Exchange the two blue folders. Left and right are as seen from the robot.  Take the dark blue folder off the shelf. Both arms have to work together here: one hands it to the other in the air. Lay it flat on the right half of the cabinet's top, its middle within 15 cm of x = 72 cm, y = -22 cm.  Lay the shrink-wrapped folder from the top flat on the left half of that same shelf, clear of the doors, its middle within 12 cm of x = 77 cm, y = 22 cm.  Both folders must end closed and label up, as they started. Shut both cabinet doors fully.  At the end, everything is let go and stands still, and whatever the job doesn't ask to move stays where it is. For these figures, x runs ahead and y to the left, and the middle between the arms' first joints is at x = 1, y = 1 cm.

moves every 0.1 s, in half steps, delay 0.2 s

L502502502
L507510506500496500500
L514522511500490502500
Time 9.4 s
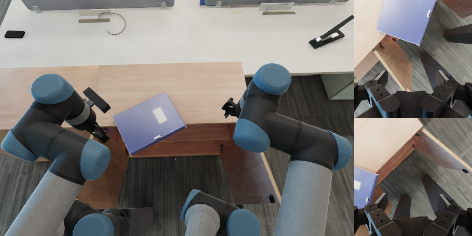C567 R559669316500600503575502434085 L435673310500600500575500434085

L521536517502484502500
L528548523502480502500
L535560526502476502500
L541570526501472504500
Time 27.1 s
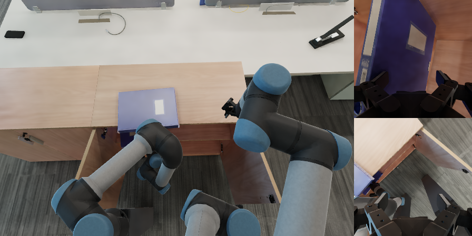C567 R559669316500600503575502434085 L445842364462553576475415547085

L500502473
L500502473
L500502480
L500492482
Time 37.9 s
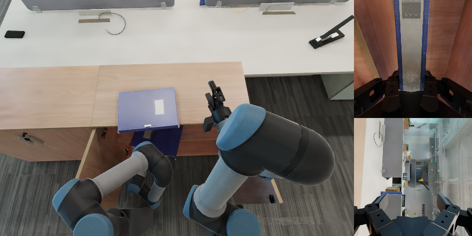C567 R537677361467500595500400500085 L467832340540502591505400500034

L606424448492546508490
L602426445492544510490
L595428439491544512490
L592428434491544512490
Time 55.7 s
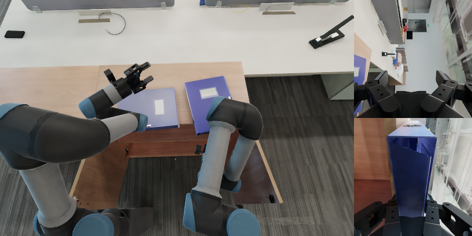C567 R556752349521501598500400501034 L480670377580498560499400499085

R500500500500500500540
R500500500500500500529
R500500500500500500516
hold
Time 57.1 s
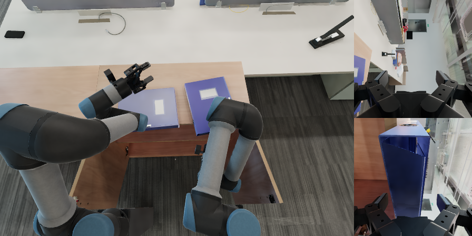C567 R556752349522501598500400501085 L480670377580498560499400499085

R506500475500506500500
R506500473500508500500
R507500467500508500500
R507500469500506500500
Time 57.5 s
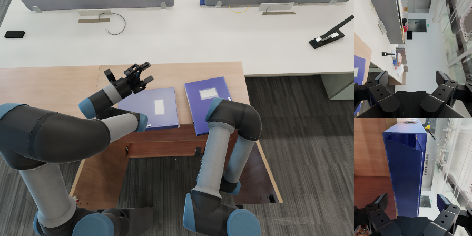C567 R557752345525500597499400500085 L480670377580498560499400499085

R507484479487506505500
R507470487471504510500
R508454502460502514500
R506450511458500513500
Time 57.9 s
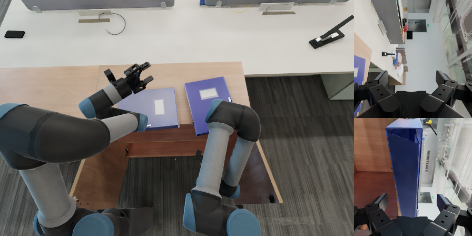C567 R558751340529505595501400505085 L480670377580498560499400499085

R503460523472498508500
R500474529483496504500
R499488533493494503500
R498490526493494503500
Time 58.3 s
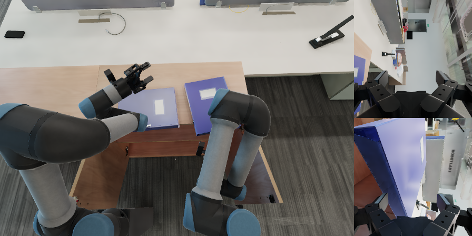C567 R559743343528529592508404528085 L480670377580498560499400499085

R498494526498494502500
R498496528498494500500
R497496534500492500500
R497496532500492500500
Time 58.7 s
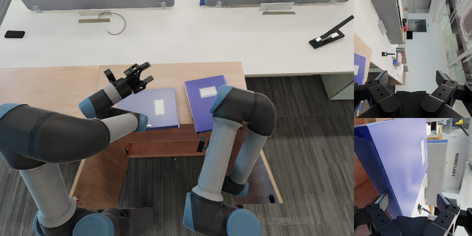C567 R558742348524532592508405531085 L480671377580498560499400499085

R497498534502492500500
R497498534502494498500
R498496536500494498500
R497496532500492498500
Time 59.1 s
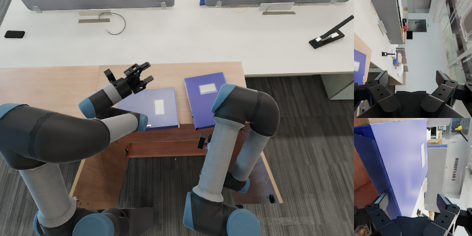C567 R558742354519532593506405531085 L480671377580498560499400499085

R497496534500492500500
R497498534502492500500
R498496536502492500500
R497496534502492500500
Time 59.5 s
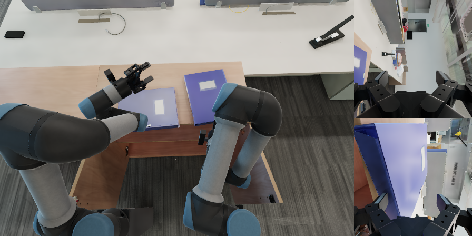C567 R557742359515532594505405532085 L480671377580498560499400499085

R499486522500492500500
R501478513500492500500
R509464488
R513460470498498500500
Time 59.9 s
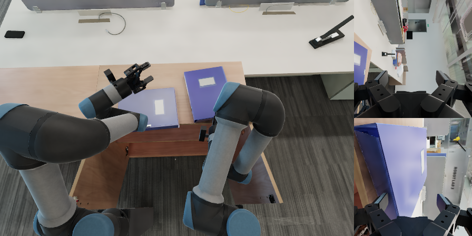C567 R556741363511532594504405532085 L480671377580498560499400499085

R522452466488500499500
R526448477479500502500
R530442486473500502500
R530442486473500502500
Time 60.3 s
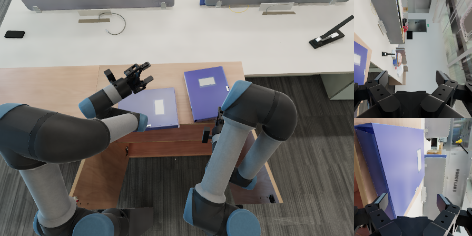C567 R560733359509538592503408538085 L480671377580498560499400499085

R525452487477500501500
R521460490481500502500
R511478494490500500500
R505488497
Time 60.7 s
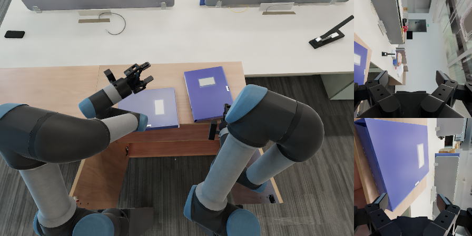C567 R564726357508551586505414551085 L480671377580498560499400499085

R500500500
hold
hold
hold
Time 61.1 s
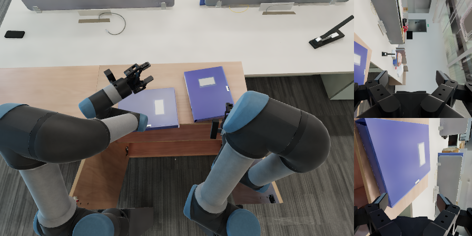C567 R565724356508554584504416553085 L480671377580498560499400499085

R506502499499502504500
R518512500496506509500
R537526500490514518500
R556538498482520527500
R571548495478528536500
R582552490476534544500
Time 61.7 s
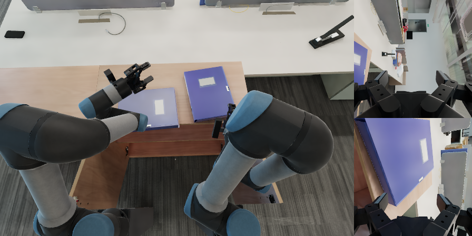C567 R570728356509559580516420558085 L480671377580498560499400499085

R586554482477540550500
R590552473476542552500
R585548466476546554500
R580542460476546554500
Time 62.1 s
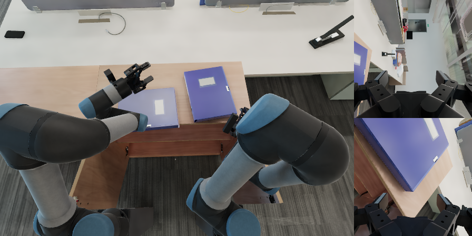C567 R585738352506573568552440561085 L480671377580498560499400499085

R573534457478548554500
R565526457483544549500
R554520461484542544500
R542512466488534536500
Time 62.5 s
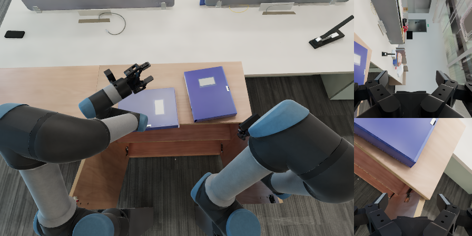C567 R596745346498582557580468550085 L480671377580498560499400499085

R530508474490526528500
R520502484496516518500
R511498494498508508500
R506496499
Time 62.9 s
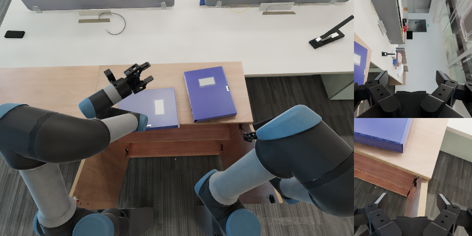C567 R603748339489586551594492533085 L480671377580498560499400499085

R504496501
hold
hold
hold
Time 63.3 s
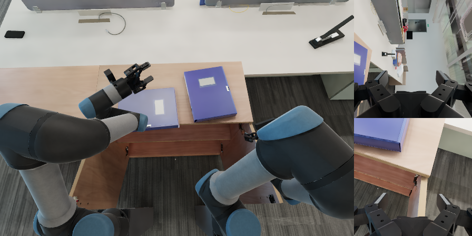C567 R604748339489585551594493532085 L480671377580498560499400499085

R504502499500502502500
R514508493496508509500
R526516483492518519500
R541524472487526530500
R549530462485534538500
R556532453484540546500
R555530445482546551500
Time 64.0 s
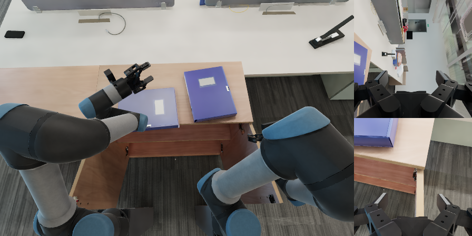C567 R610751335482586547598510518085 L480671377580498560499400499085

R556524441481550557500
R553516438481550559500
R550510439483550558500
R544502440484548556500
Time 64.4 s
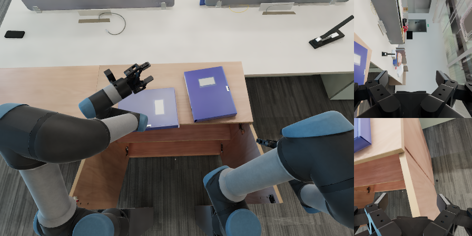C567 R619755326469584545592539491085 L480671377580498560499400499085

R539498443486546552500
R532492450489540549500
R526490459491532541500
R519490469493524531500
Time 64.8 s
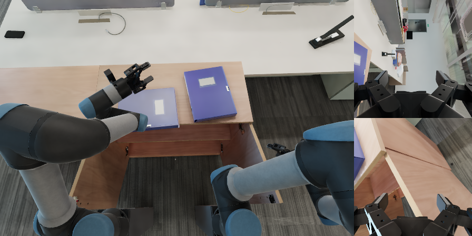C567 R628755314454574549563566459085 L480671377580498560499400499085

R513494480496516520500
R504500491500508508500
hold
hold
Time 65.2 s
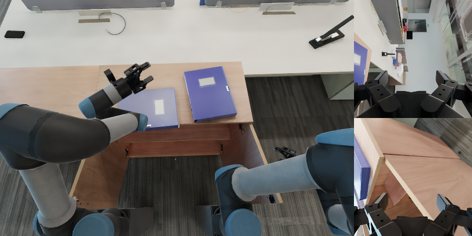C567 R630753310450568553547573451085 L480671377580498560499400499085

hold
hold
hold
hold
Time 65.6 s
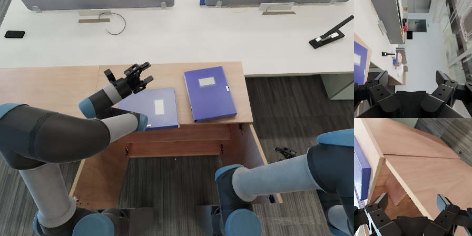C567 R630754310450568553547573451085 L480671377580498560499400499085

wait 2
L495520495498498502500
L480570477492494507500
L459638452485488513500
L440692419479484522500
L425712387474482527500
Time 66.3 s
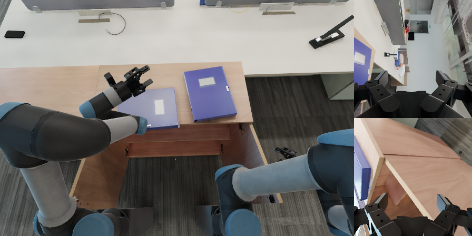C567 R630754310450568553547573451085 L478678374578502562501400501085

L416704361473484531500
L415674348471486530500
L422634354473488529500
L437592377478490524500
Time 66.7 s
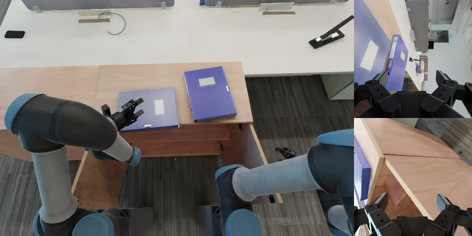C567 R630754310450568553547573451085 L464714354570524568516403518085

L459552419486494517500
L482522463494498509500
L496504491
hold
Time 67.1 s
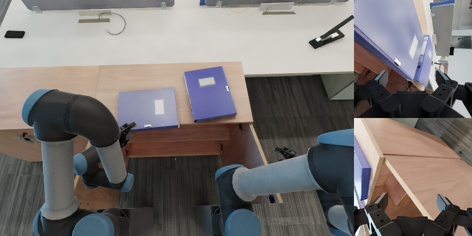C567 R630754310450568553547573451085 L454730333561543567529410531085

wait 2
L500508502503498497500
L499518504505494495500
L501528506510490494500
L501530506510488494500
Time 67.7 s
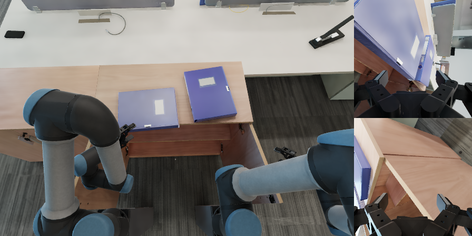C567 R630754310450568553547573451085 L454731334561540568527409530085

L500530508510488494500
L500530508510488494500
L502532509512488492500
L503534507512488492500
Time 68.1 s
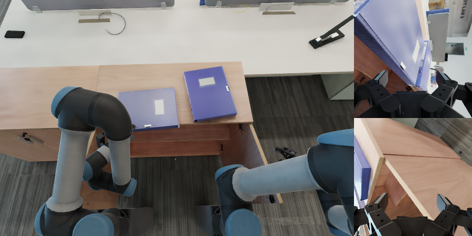C567 R630754310450568553547573451085 L453736335557534575521406526085

L501528506510492494500
L501526506510492494500
L501528506512490492500
L501532506512488490500
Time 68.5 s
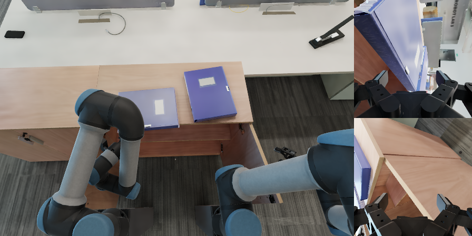C567 R630754310450568553547573451085 L453741336553526581516404521085

L501528506512490492500
L500524508510490492500
L502522509512490492500
L500522508510490492500
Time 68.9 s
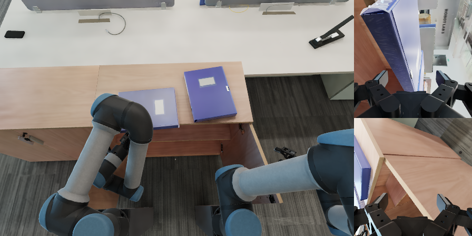C567 R630754310450568553547573451085 L453746337548517586510402514085

L501520506510492494500
L501518506508494493500
L501514504507496495500
L500512508507496495500
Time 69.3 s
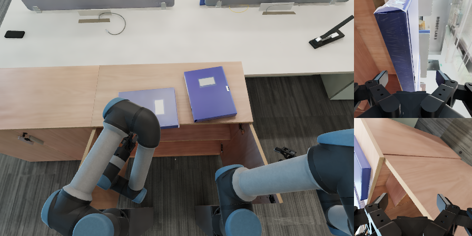C567 R630754310450568553547573451085 L453749339544511589505401509085

L500508508507496497500
L501506513507496497500
L502506511505496497500
L500506510505496497500
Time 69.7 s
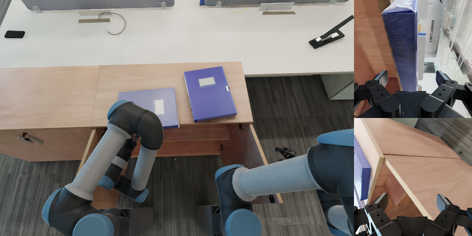C567 R630754310450568553547573451085 L453751340541505591502400505085

L501506506
L501504506504498499500
L503504507504498499500
L501504506
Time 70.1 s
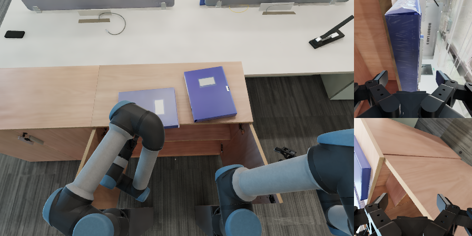C567 R630754310450568553547573451085 L453752342540503592501400502085

L501504504502498498500
L501502504
L501502504
L501502506
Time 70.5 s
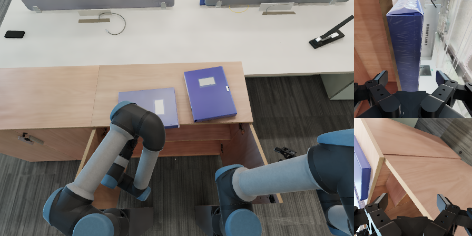C567 R630754310450568553547573451085 L453752343538501592500400500085

L501500506
L501498506
L501498506
L500498508
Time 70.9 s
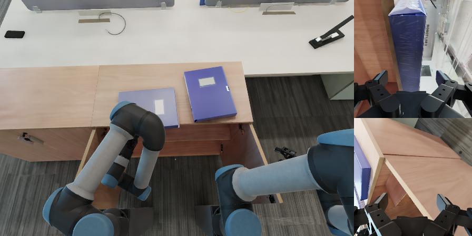C567 R630754310450568553547573451085 L453753343538501592500400501085

L500496508
L500496508
L501496506
L501496504
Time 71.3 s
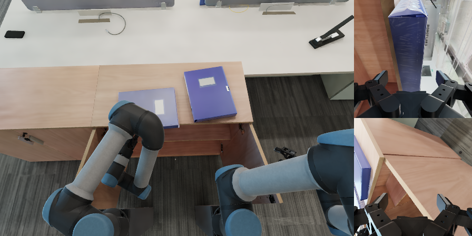C567 R630754310450568553547573451085 L453753344538501592500400501085

L501496504
L502496502
hold
hold
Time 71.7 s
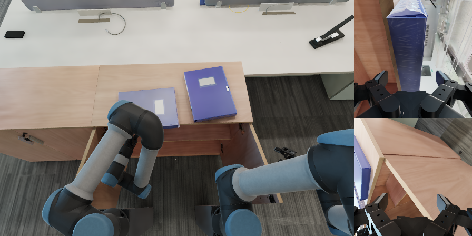C567 R630754310450568553547573451085 L453753345538500592500400500085

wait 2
L500500500500500500460
L500500500500500500460
L500500500500500500460
L500500500500500500460
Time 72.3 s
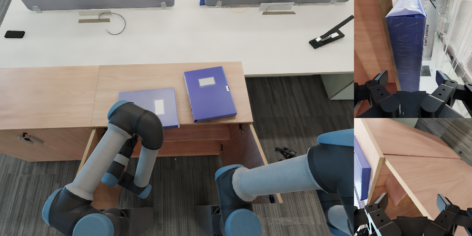C567 R630754310450568553547573451085 L453753345538500592500400500077

L500500500500500500460
L500500500500500500460
L500500500500500500466
L500500500500500500465
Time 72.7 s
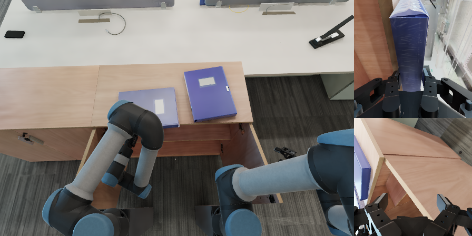C567 R630754310450568553547573451085 L453753345538500592500400500035

L500500500500500500465
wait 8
L500484500
L500468500
L500438500
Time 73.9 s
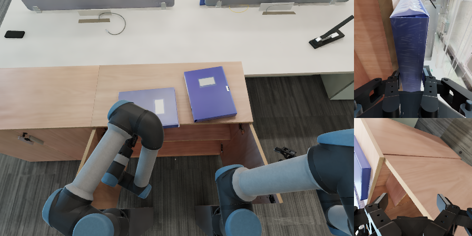C567 R630754310450568553547573451085 L453752345538500592500400500035

L500422500
L500442500
L500476500
hold
